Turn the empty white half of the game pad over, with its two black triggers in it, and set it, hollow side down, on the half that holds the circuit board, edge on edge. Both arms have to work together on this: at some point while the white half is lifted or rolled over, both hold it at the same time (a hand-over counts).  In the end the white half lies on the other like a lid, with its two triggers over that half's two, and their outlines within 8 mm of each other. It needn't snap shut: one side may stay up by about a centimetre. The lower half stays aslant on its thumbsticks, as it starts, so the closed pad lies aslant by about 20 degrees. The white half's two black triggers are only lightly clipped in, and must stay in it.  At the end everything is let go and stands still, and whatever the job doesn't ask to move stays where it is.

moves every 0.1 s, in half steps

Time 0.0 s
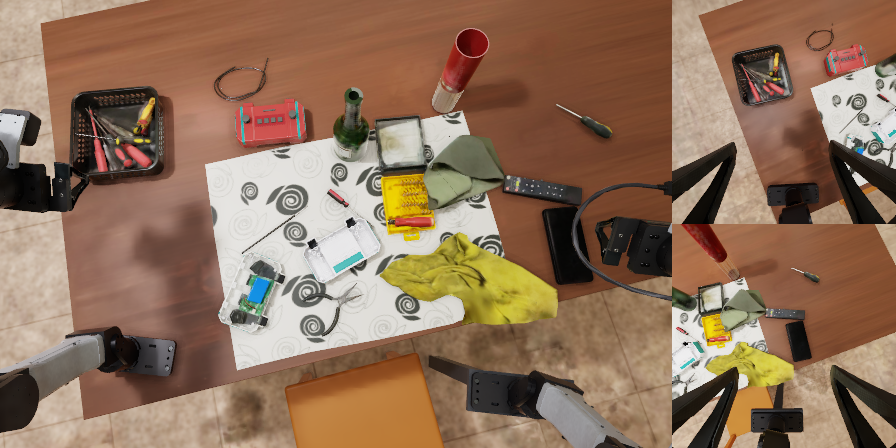C577 R612660286503587550600502491098 L393663307506590544599498490098

L524510497498506502500
L548522493498512502500
L568528490498514504500
L571524488500514504500
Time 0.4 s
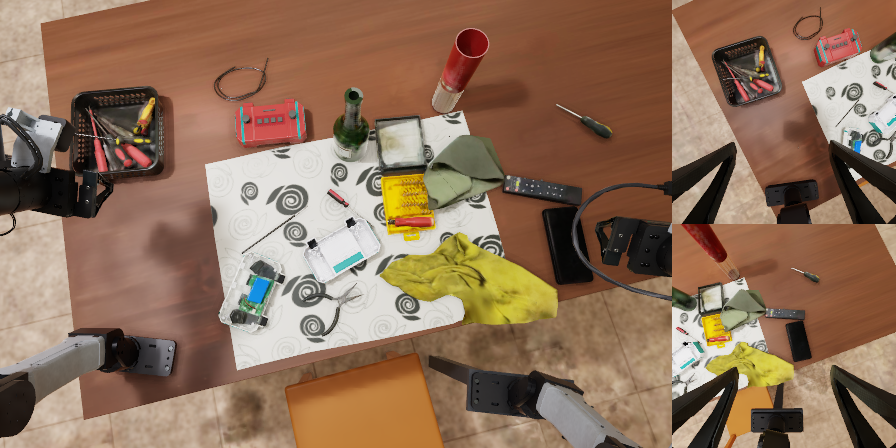C577 R612660286503587550600502491098 L401668306510591539598498482098

L567518486502510504500
L565520488502508504500
L565522488502508504500
L568522490500508504500
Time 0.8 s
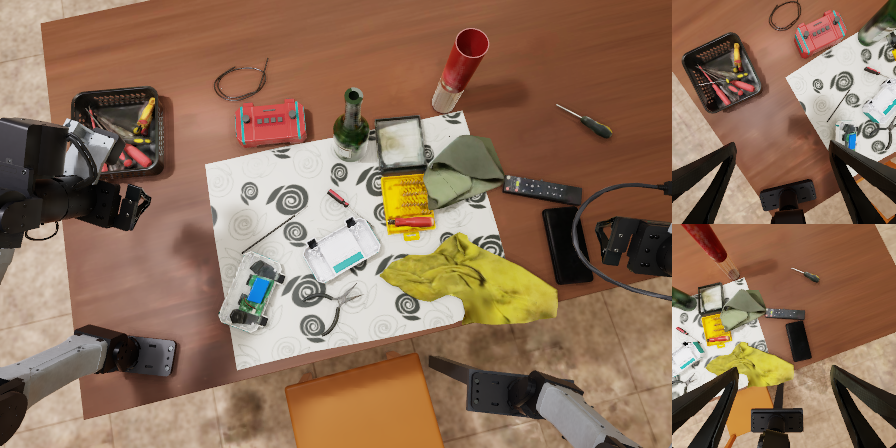C577 R612660286503587550600502491098 L415674303512593536595500469098

L568522490500508504500
L570524492500510504500
L570532494498510504500
L570536494498510504500
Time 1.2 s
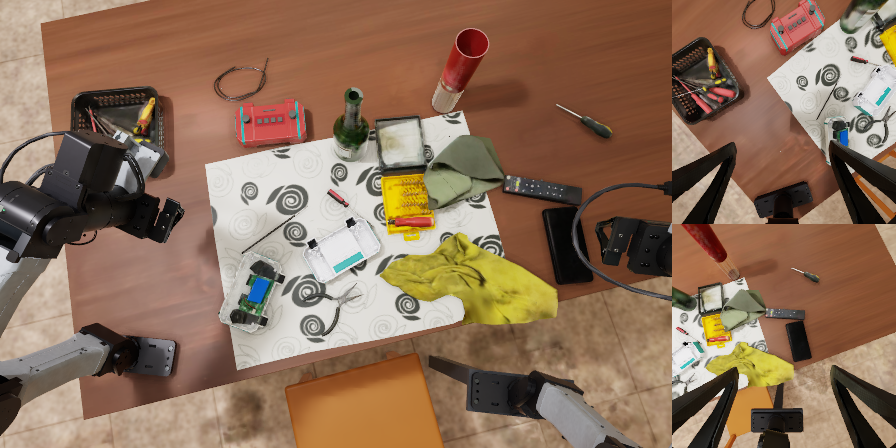C577 R612660286503587550600502491098 L428679301513593533591501459098

L570536494498510504500
L570534494498510504500
L572534496496510504500
L574536496496510506500
